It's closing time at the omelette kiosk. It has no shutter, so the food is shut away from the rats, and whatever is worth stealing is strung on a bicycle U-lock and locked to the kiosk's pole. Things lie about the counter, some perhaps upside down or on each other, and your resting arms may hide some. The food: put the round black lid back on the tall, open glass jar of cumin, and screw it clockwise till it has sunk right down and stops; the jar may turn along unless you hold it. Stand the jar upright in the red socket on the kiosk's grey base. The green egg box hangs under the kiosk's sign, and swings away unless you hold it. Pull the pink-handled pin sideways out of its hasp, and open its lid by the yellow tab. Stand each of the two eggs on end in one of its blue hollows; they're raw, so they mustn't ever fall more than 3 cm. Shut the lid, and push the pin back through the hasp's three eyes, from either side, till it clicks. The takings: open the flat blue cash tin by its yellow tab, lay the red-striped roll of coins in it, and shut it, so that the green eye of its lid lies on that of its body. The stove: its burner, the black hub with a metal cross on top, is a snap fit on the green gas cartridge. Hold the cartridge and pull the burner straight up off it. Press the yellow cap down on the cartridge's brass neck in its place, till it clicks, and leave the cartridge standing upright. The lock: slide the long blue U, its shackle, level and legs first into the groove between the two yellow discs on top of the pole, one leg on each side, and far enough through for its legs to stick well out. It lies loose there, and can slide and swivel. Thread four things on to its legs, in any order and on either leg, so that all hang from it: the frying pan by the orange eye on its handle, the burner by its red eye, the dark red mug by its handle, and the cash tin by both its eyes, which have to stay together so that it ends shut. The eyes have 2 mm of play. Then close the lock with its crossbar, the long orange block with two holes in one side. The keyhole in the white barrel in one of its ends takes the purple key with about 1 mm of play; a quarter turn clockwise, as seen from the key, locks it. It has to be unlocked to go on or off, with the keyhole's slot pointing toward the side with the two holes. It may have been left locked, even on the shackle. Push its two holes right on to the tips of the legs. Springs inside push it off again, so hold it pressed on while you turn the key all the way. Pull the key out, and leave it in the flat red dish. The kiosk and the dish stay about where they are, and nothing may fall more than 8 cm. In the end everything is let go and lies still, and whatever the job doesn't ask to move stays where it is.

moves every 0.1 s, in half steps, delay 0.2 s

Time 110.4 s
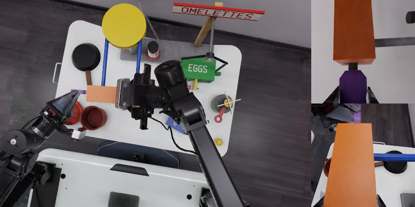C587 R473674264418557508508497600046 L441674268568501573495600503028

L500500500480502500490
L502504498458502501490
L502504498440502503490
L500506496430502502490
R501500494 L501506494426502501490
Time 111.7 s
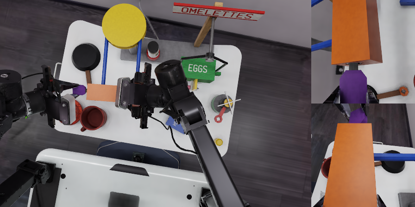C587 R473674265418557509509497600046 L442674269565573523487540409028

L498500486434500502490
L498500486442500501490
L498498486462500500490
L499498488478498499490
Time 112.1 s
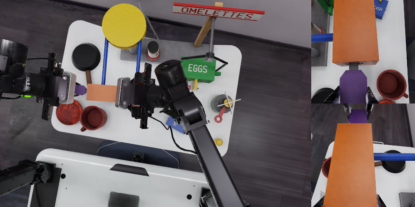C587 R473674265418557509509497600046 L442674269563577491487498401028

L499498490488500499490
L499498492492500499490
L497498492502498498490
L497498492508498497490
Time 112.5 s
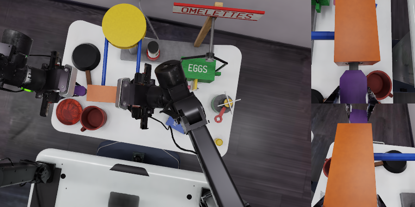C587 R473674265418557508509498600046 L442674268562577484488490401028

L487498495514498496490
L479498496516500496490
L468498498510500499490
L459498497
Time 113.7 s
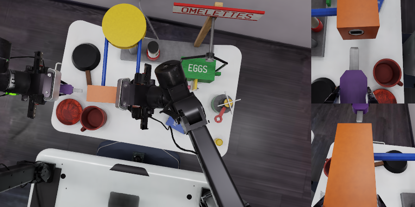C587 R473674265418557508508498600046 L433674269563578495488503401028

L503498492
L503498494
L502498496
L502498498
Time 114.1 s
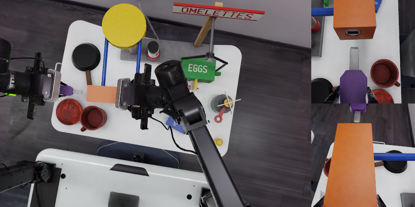C587 R473674265418557508508498600046 L433674268564577493488501401028

hold
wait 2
R500500498
R499500494
R499500490
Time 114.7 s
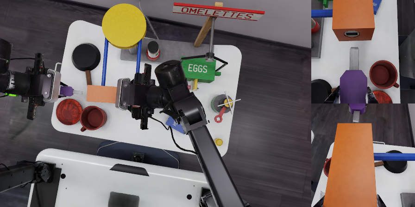C587 R473674265418557508508497600046 L433674268564577493488500401028

R498500484
R500500484
R499500478
R497502474494498501490
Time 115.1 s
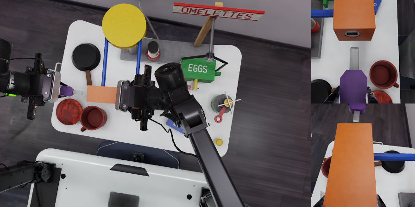C587 R473674264419557511510494599046 L433674268564577493488500401028

R497502472494498501490
R497500472494498501490
R497500472494496501490
R497500472492496501490
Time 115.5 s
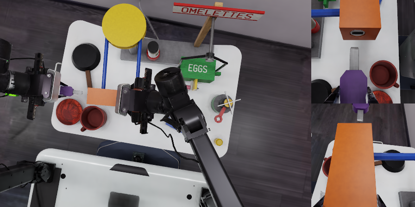C587 R473674262419557512510494599046 L433674268564577493488500401028

R495500472492496501490
R495500470492496501490
R496500470494496503490
R496500470494496503490
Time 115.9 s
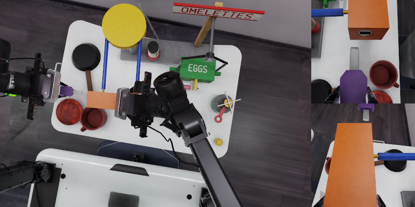C587 R473674259419558512510494599046 L433674268564577493488500401028

R495498472494498503490
R493492477495496505490
R489484477497494508490
R489484479497494508490
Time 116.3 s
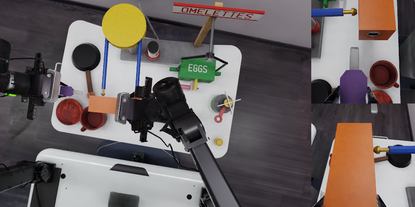C587 R474676256421560511511496599046 L433674268564577493488500401028

R490482481499494508490
R490482485499494508490
R490484487499494508490
R490484487499494506490
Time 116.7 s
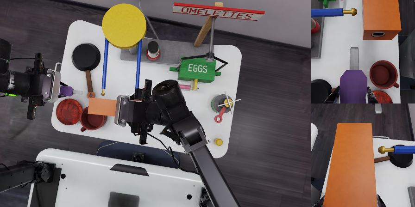C587 R474676255421560511511496599046 L433674268564577493488500401028

R490484487499494506490
R493486489497494506490
R495488491497496506490
R497492494
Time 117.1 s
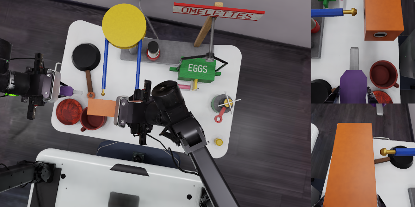C587 R473675254420559510510496599046 L433674268564577493488500401028

R500496498
hold
hold
hold
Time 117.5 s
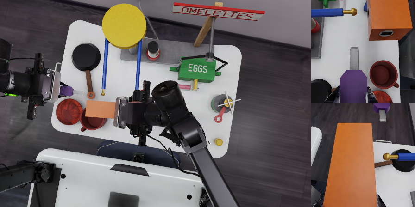C587 R472674254419558509509497600046 L433674268564576493488500401028

R499504490 L492518503500502500490
R498508480500502498490 L485534506
R495542476497518490490 L467572514500508500490
R494574483494534481490 L456600519500512500490
R496610502493554475490 L448620522502516502490
R498626518495568476490 L448622524504518502490
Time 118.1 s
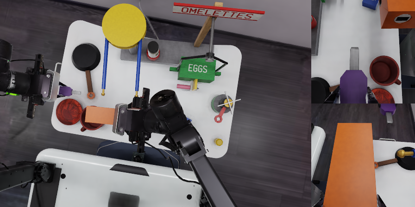C587 R471681248422562512516501599046 L428685270564576489485498401028

R499630526502578484490 L444624523504518504490
R498624530507582491490 L442626523502516504490
R496620533512582501490 L442626521502516504490
R498620534517584508490 L442626519502518504490
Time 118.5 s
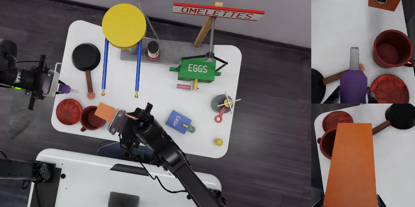C587 R470707246443573537554499584046 L418708274564575484477499403028

R502612532522582518490 L442626517502518504490
R502602532527582523490 L444624517500518504490
R504572530527564523490 L453608514500516504490
R507548527524548519490 L462590506500512504490
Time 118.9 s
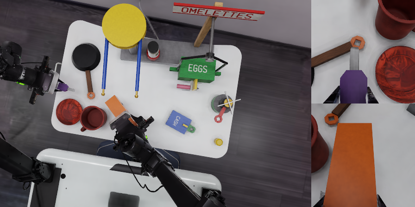C587 R468734247463568564585498552046 L408732278562575478469499405028

R511524525520530512490 L478564501500508504490
R514518518513518505490 L488550497500506504490
R514508516510512501490 L493534495
R518508514510512497490 L495524493
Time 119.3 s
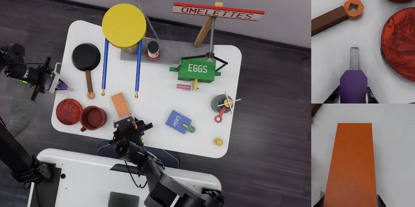C587 R467743249468560573593503538046 L403745280561576477465500406028

R519506510507510495490 L497514490
R521504508505510495490 L497510490
R521504506505510493517 L497508488494502503515
R521504506505510493517 L497508488494502503515
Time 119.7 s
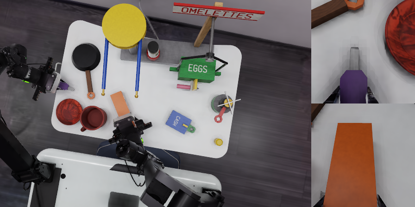C587 R467743250468558575593504537046 L403747281561576478464501407028

R521504506505510493515 L497506488496502502513
R523506505505508493500 L497506488
R518506502503506494500 L499506490
R512504501 L499504494
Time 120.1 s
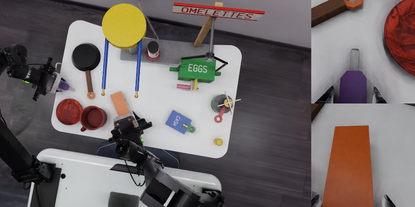C587 R468743251470557576594503535062 L403748280560576477464500407042

R508502501 L500502496
R509498493 L496492500
R511492487 L494482501
R513480472 L488462503
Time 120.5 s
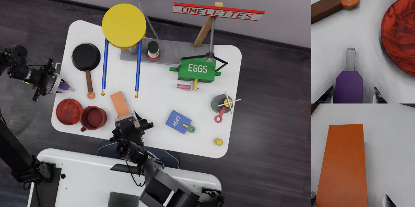C587 R469744250472557577594501534062 L403748279560576475463499407042

R514470462 L485446508
R512474466 L487450508
R509482477 L490464503
R507492489 L494480501
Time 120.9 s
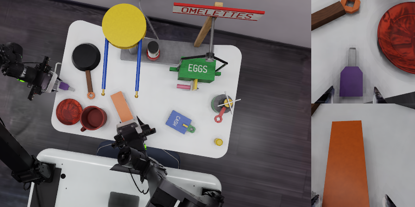C587 R471739244472557578594500534062 L401741280560576476463499407042

R502496496 L496488500
L498494500
L498494502
L498494502
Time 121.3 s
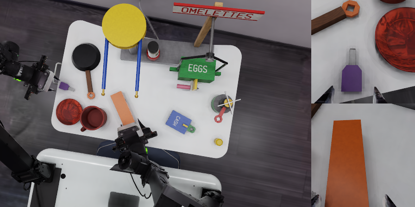C587 R472738243473557578594500533062 L400739280560576475463498407042

L498494502
L498496502
hold
hold
hold
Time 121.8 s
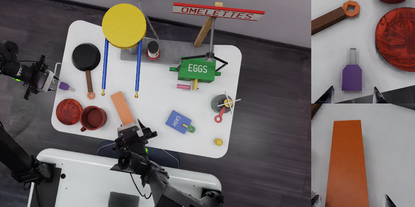C587 R472738243473557577594500533062 L400738281560576475463499407042

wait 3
R502494500496502502500
R504488500495504505500
R522482501484518514516
R538482502470532522516
R557488503457550531508
R566498500450560536500
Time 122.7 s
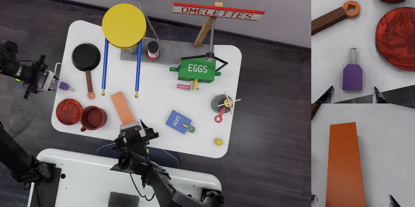C587 R476734243476561575597510522077 L400738281560576475463499407042

R572502496448570538500
R572502494448576538500
R572504492450580536500
R571508490452580534500
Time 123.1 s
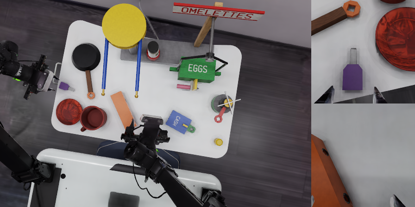C587 R488731244489578562590534473078 L400738281560576475463499407042

R569512490455582529500
R565514488459582527500
R563514487461584525500
R563516487460586523500
